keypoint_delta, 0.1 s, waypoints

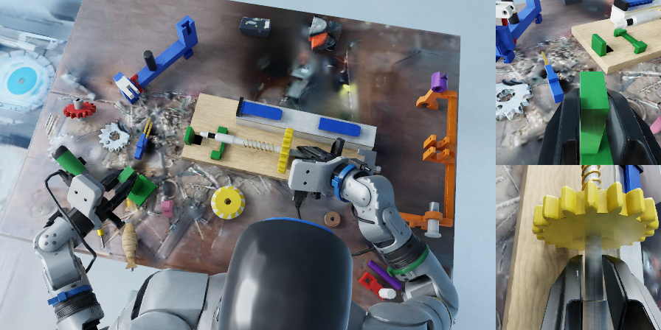R 97 800 284, -56 58 59, 16 -63 76, 15. L -215 789 237, 58 26 77, 80 0 -60, 16. Camera 859, 0 95 31, 100 0 0

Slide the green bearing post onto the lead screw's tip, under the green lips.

R503500500496486512492504489 L509450507489498510512498492
